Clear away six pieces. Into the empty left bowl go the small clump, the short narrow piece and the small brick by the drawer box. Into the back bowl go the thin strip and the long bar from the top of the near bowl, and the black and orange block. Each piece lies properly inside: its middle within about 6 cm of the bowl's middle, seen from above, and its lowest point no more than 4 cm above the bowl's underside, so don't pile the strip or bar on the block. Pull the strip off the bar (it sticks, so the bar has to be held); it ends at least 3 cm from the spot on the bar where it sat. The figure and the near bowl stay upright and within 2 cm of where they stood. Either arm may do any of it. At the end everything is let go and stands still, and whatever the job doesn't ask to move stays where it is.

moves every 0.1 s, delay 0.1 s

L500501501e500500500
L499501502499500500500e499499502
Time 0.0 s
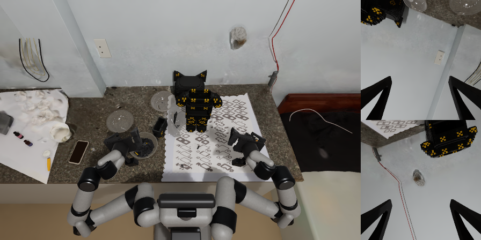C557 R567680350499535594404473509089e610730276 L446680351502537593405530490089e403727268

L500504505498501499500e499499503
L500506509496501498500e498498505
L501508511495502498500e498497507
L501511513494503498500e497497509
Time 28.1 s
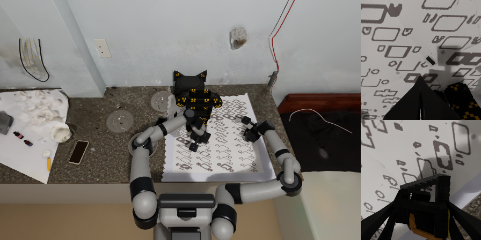C557 R609771391485598514569500572069e611700300 L531768378501600499412502547000e459701341

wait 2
L498500501500492501514
L496500502500484501508
L495499504501480500508
L494497505501480500500
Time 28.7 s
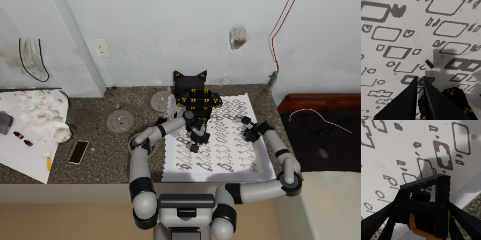C557 R609771391485598514569500572069e611700300 L530769378500600498407501536009e457700341

L495499504500480500507
L495499504500480500506
L495500503501480500509e492489495
L495500503501480500506e493488495
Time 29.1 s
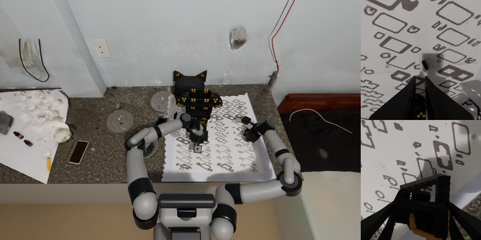C557 R609771391485598514569500572069e611700300 L528769379500600498400500509015e452698339

L498498504501480499509
L499498504501480499506
L497504504501485500506
L495508504500489499500
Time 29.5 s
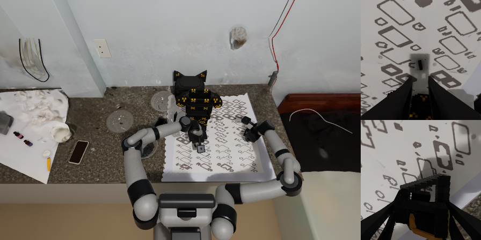C557 R609771391485598514569500572069e611700300 L526770380500600499401499483025e450695337

L497510503500493499500
L499510502500497499500
L502511500
L502510501
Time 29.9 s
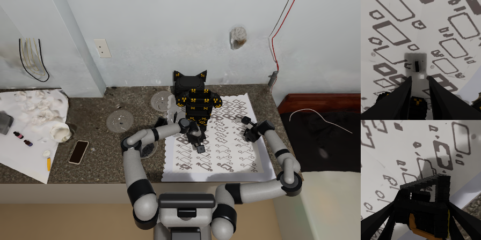C557 R609771391485598514569500572069e611700300 L524773380500600498403499476027e449696337

L502509502
L502509503
L502508503
L502507502
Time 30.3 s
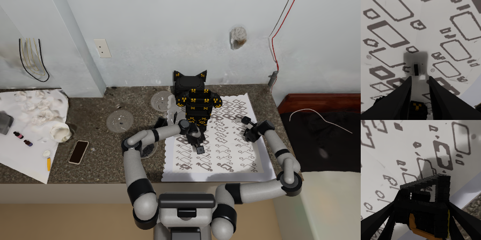C557 R609771391485598514569500572069e611700300 L524776380500600498403499476027e449697337

L503504502
L503502502
L503501502
L502501502
L502501502
L502501502
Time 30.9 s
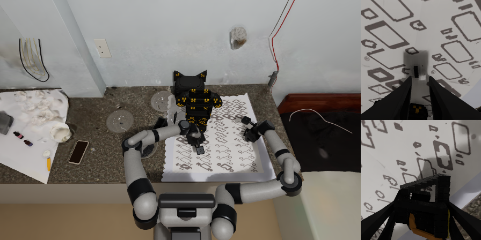C557 R609771391485598514569500572069e611700300 L524777380500600498403500476027e449698338

L502501502
hold
hold
hold
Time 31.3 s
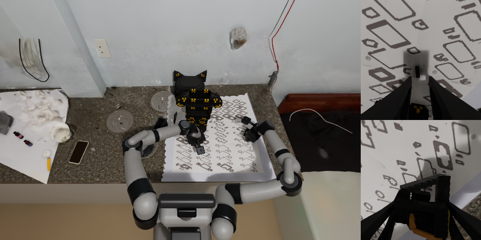C557 R609771391485598514569500572069e611700300 L525778380500600499403500476027e449698338

hold
L501503501500498500500
L502506501
L502506499500498500500
L501506499
L501506500500498500500
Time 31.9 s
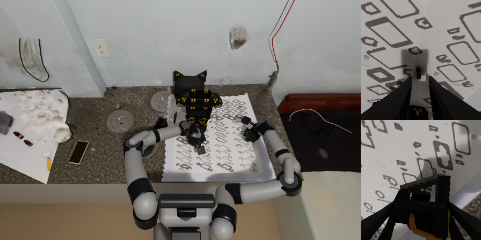C557 R609771391485598514569500572069e611700300 L525780381501600499404500473027e450699338

L501505499
L501506499
L500506500
L500505499
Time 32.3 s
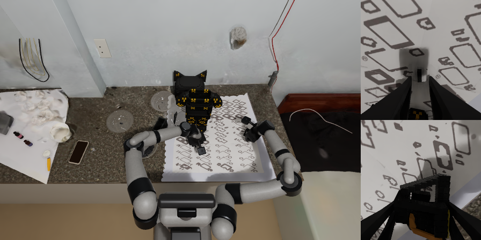C557 R609771391485598514569500572069e611700300 L525782381501600499404500471027e450700338

L500505499
L500506500
L500508500
L500507499
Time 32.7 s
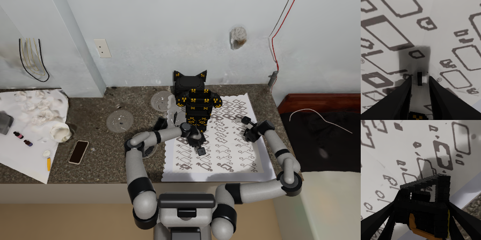C557 R609771391485598514569500572069e611700300 L525784381501600499404500471027e451701339

L500506499
L500506499
L500505500
L500500500
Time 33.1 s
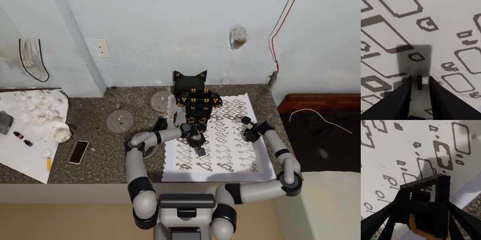C557 R609771391485598514569500572069e611700300 L526785381501600499404500471027e451702339

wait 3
L500500501
L500499502
L500500502500500500473
L499500501500500500473
